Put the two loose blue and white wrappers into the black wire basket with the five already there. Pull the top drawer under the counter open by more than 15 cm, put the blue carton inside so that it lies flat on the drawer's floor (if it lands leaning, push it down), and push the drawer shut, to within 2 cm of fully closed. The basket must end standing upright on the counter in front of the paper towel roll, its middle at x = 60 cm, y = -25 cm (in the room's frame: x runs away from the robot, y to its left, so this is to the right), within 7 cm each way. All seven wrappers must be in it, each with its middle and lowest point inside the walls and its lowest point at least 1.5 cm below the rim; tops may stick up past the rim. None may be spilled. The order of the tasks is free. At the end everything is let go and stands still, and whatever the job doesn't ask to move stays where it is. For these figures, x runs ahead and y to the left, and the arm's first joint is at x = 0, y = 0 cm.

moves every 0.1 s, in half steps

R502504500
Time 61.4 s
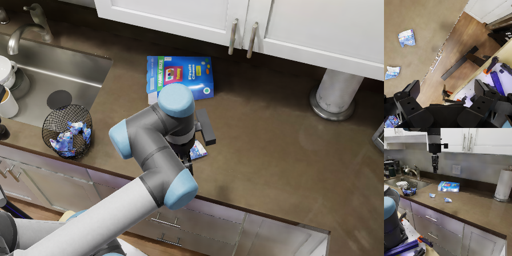C560 R492765368502600499527499404085

R507516506501496502500
R514534510503490505500
R523558516504484509500
R530584520505476512500
R538608523509470514500
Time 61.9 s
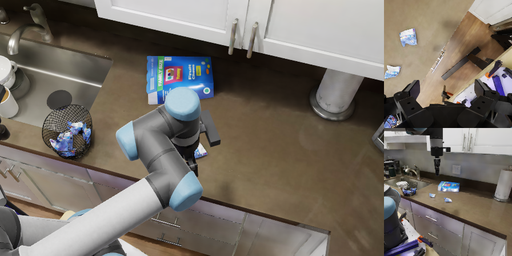C560 R494769369501600501531501405085

R543632525510464517500
R543652525514458520500
R542670522518454521500
R537684517522450520500
R530694511526448521500
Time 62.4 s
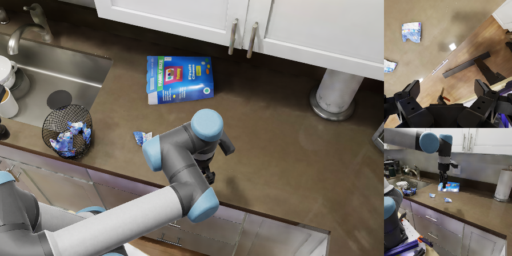C560 R502793373490599508552512415085

R521700507531446518500
R508700500535444517500
R495698495538444513500
R482692491540444512500
R468682488543446508500
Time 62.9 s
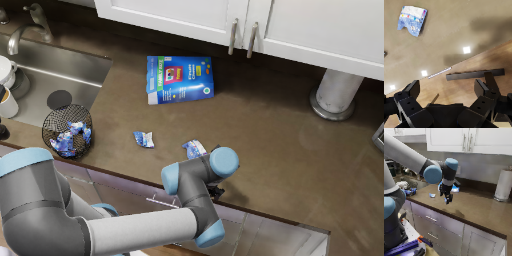C560 R504822374478595520572530437085

R456668487546448505500
R444652486547450501500
R435634486548452499500
R431616487547456495500
R428598491545460492500
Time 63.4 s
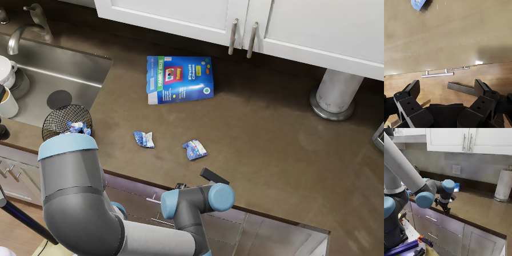C560 R497844372470588536584542467085

R428582493543466492500
R431566496539470491500
R436552499535476490500
R444538501529480491500
R452526501525484492500
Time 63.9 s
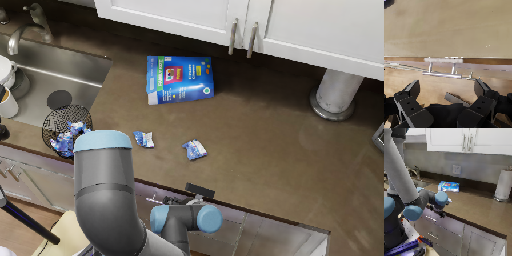C560 R488854372468582548590542488085

R465518502518488494500
R475510500511492497500
R484506500506496499500
R488504499
R492502500
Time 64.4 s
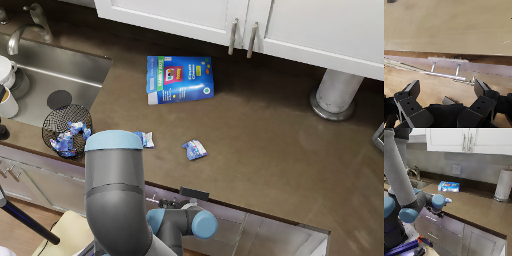C560 R485855372468580551591540495085

R494502501
R494502501
R496502499
hold
hold
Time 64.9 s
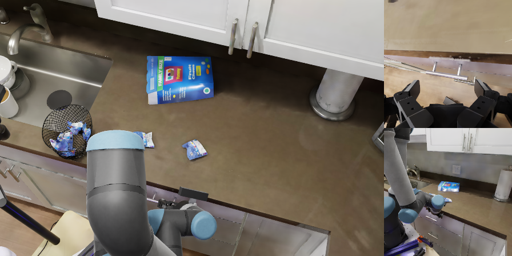C560 R484856372468579552591541495085

hold
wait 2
R499506504500500500460
R496512509500500500460
R492520515500500500460
R487528520
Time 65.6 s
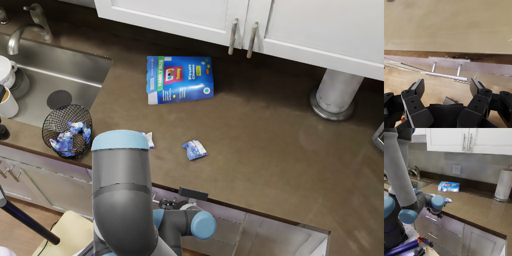C560 R483857372468579552591541495065

R484534523500500500460
R484534523500500500460
R484534523500500500460
R484536525500500500460
R484536525500500500467
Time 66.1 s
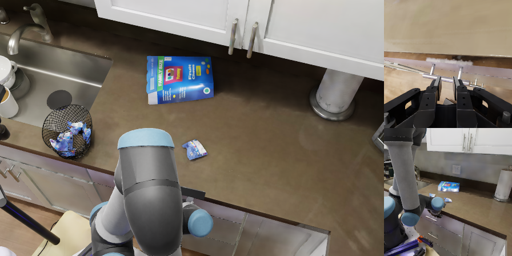C560 R482862376468579552591541494013

R484534525500500500481
R482536524500500500493
R482536524500500500495
R484538525
R486532523
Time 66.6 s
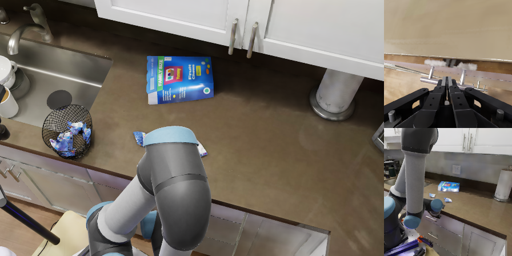C560 R479868379468579552591541494001

R486532523
R486534523
R486534525
R486536525
R486528509
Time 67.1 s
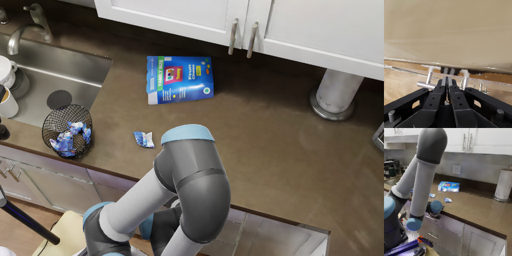C560 R477873382468579552591541494001

R487520493
R487512476497498503499
R486508464494496507499
R486506457489496510499
R484504455487496511499
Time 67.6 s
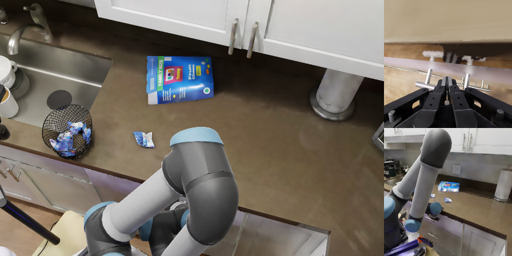C560 R475874380466579551591542494001

R485502453487496511499
R485502451487496511499
R485502451487496511499
R486502449487498509499
R486502449487498509499
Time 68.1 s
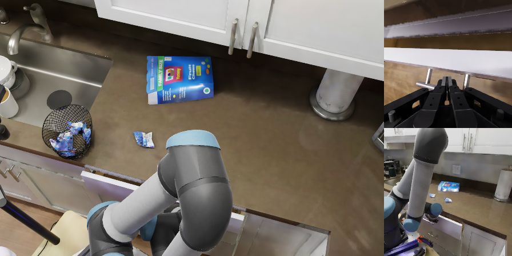C560 R473875372460580544588547493001

R486502449488498507499
R486502449490498508499
R486502449490498508499
R489500462492498506499
R492500473495498505499
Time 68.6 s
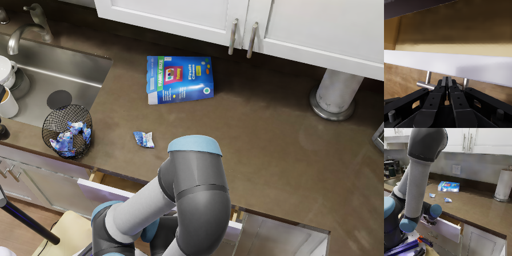C560 R471875365457581540586550491001

R509460473494500501499
R525422471492500498499
R540384473489502495499
R549360475487502493499
R551356508482504488499
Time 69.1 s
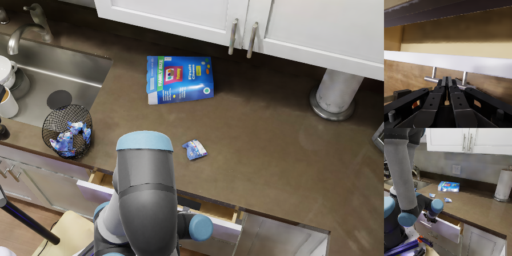C560 R475864362458583537586549489001

R552358541477504484499
R551370578472504481499
R548380606468506480499
R536410591475504484499
R523438567482504489499
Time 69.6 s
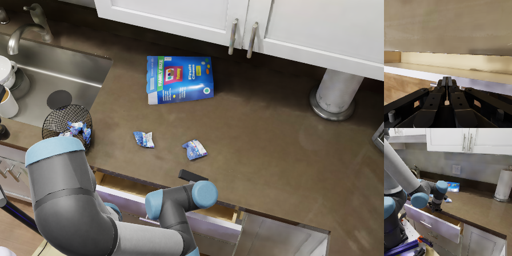C560 R482847370465590526589541481001

R512464542491502494499
R507480522
R503490511
R502494507
R501496502
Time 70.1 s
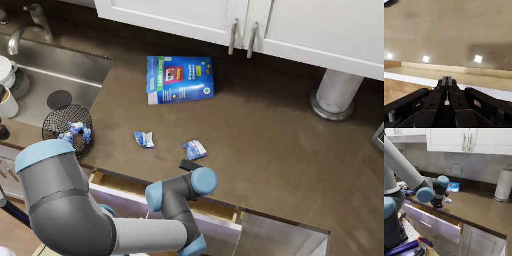C560 R484843375467592523590538479001

hold
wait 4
R500514500
R500526500
R500538502
R500544502
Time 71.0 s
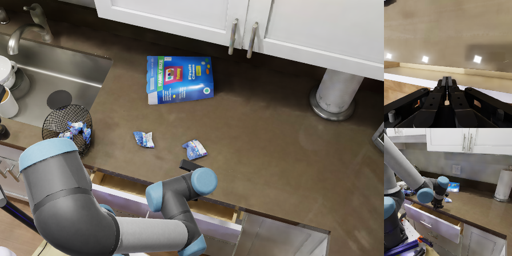C560 R484844376468592523590537479001

R500548502
R498550501498500500499
R498552501
R496552501
R496552501497500497499
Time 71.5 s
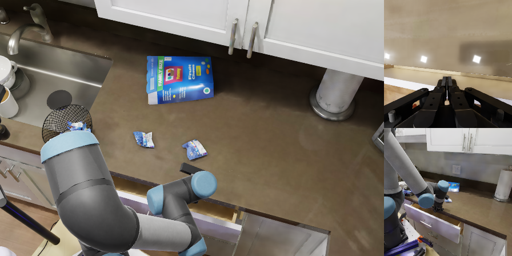C560 R484852376468592523591536479001

R496552501
R496552499497500497499
R496552499497502497499
R491544487494502499499
R487534476492500500499
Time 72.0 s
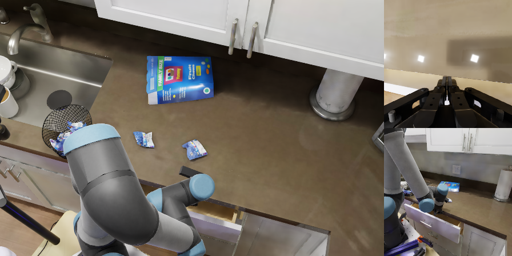C560 R484859376470593521591534478001

R486524466489500502499
R485518459487500501499
R484512455487500501499
R485508453487500503499
R483506451487500503499
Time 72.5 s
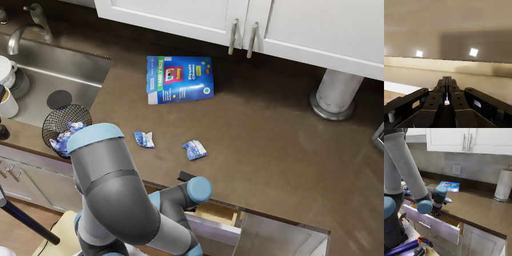C560 R483861370470594516591533476001

R483504451489500503499
R484504449489500503499
R484504449489500503499
R484502449487500503499
R484502449487500503499
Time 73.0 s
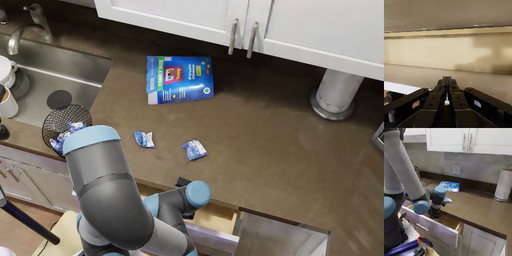C560 R481861363468594511591533474001

R484502449487500503499
R484502449487500503499
R484502449489500503499
R484502449489500503499
R487502460491500502499
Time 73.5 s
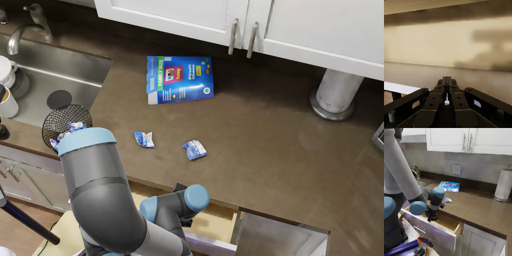C560 R478862356467594505590533472001

R491502471494502501499
R494502482
R496502491
R500462502498500500517
R502422511500500500517
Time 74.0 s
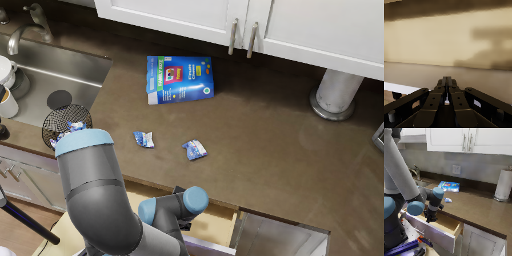C560 R478861353467594503590532471001

R509392531499508498538
R516372551497514495538
R525372574494526490540
R531374592493534486540
R534380605492540484540
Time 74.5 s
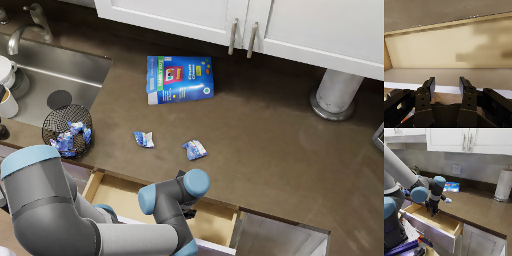C560 R480845359470595503589529464040

R536382614492544482540
R528410589493534486534
R517438564496524491527
R509464537499514494515
R505482520500506498506
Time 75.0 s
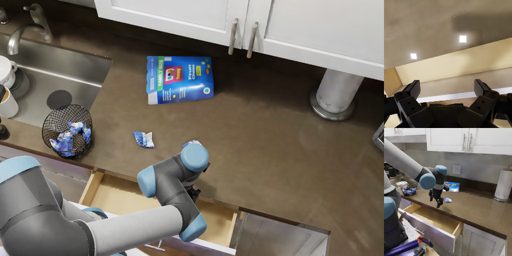C560 R485832372478597504583521448085

R502490511
R501494506
R501496506
R499498504
hold
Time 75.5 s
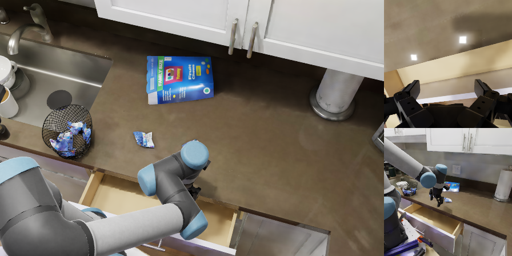C560 R485830374478597505582521447085

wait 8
R503502503499502498500
R515498516497508497500
R530494538493514494500
R546490565490524489500
R560488593487532485500
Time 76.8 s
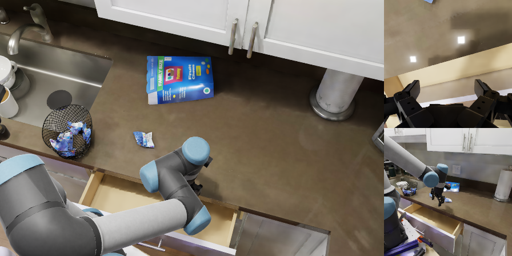C560 R488830377480598504580518443085

R570490620486538482500
R572494645487544478500
R570500663489548477500
R561506673491550477500
R548512674493548478500
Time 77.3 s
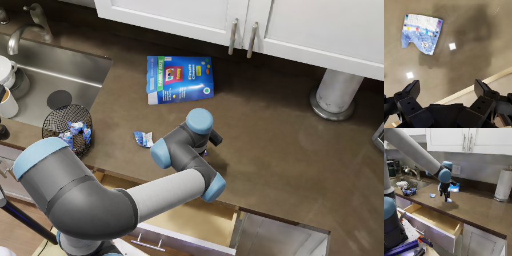C560 R498830398491600500566506425085

R537516663497544479500
R525516644498538481500
R514514610499528485500
R509510574500518490500
R506504545501512494500
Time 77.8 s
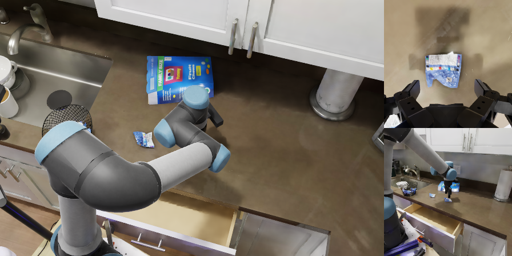C560 R501832417499600499552500414085

R502502525501506496500
R503498513
R502498509
R501498506
R501498504
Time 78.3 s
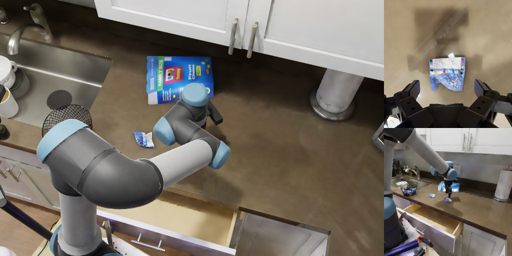C560 R502833419500600500550500413085

hold
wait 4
R500512498
R501524496
R501536496
R499536494
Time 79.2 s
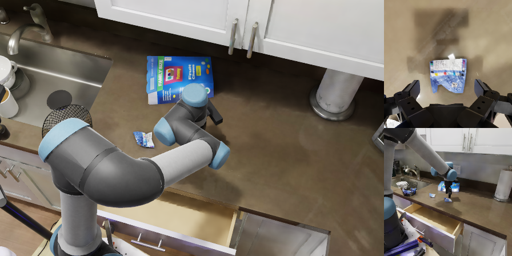C560 R502834419501600500550500413085

R499540494
R499542494
R499546494
R499542494
R499544494
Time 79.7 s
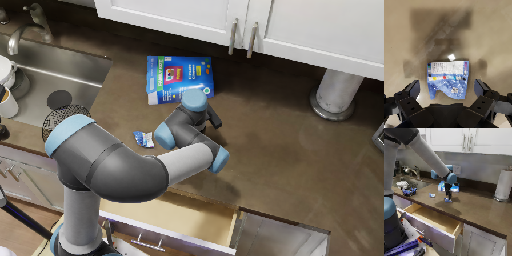C560 R502840419501600500550500414085

R499546494
R501540494
R501530496
R501520496
R499512496500500502474
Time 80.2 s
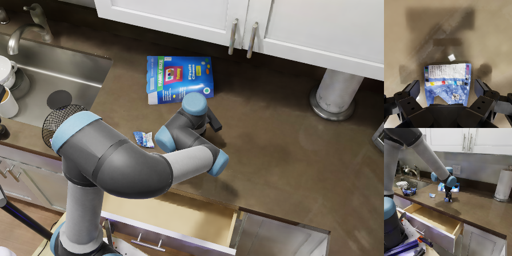C560 R502845419501600500550500414085

R499508496500500502474
R499506494500500502474
R499504496
R499504496500500500487
R499502498500500500490
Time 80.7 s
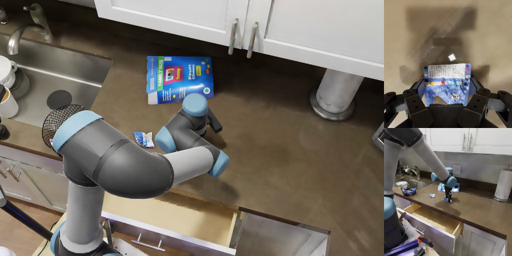C560 R502846419500600500550500414068

R499502498500500500491
R499502498500500500491
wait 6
R498498500
hold
R498492500
R498486500
R494450501
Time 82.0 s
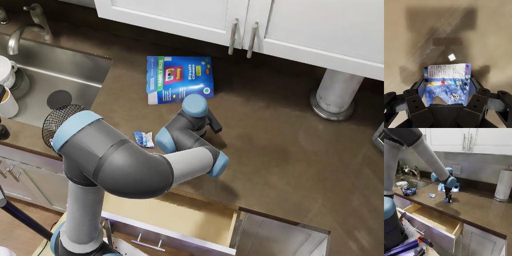C560 R502846418500600500550500414067

R489414502
R466388504500488500490
R445374507500478500490
R423372510500470500490
R409374511500464498490
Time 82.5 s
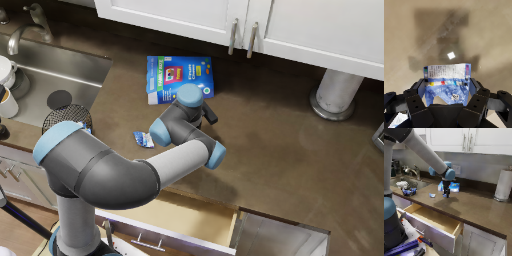C560 R496832418499600499556500417067

R400376513502462499490
R396378512502460499490
R420406509502470499490
R443432507502480499490
R468458507502488499490
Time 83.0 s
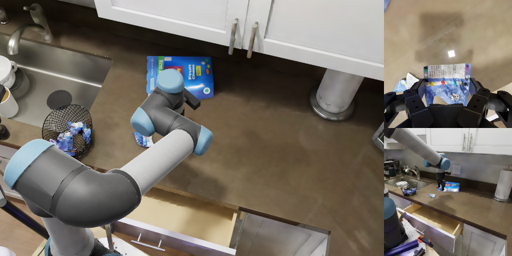C560 R483817419500600499569500428067

R483474504502494500490
R491482504
R495486505
R497490503
R499492504
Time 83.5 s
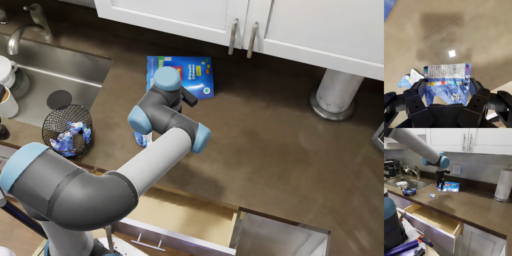C560 R482815420499600500571500429067

R500496502
hold
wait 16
R488500505500496498490
R454498520500486498490
R400494540500472500490
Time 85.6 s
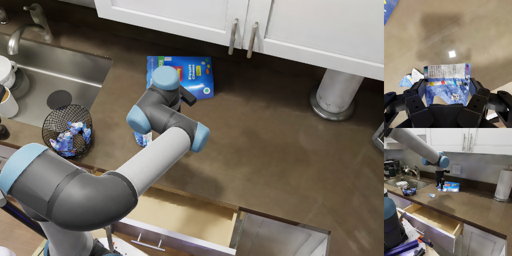C560 R480815421500600500572500431067

R336490559500454500490
R271484570500438500490
R303486557500448500490
R263484552500440500490
R230482537500432500490
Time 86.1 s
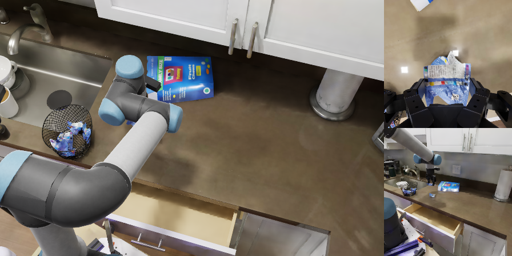C560 R455813428500600500586500449067

R278486524500446500490
R248484511500438500490
R238484494500436500490
R290486490500448500490
R287486477500448500490
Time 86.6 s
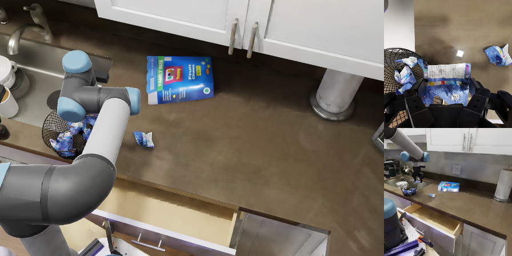C560 R415811431500600500598500481067

R308488470500454500490
R340490472500462500490
R386492479500472500490
R430494485500482500490
R461494493502490500490
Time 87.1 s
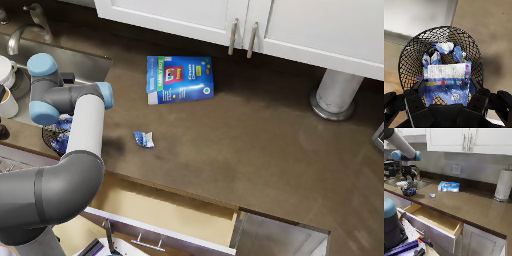C560 R395811427500600499600500498067

R480496497
R488496499
R492496500
R496496501
R498496500
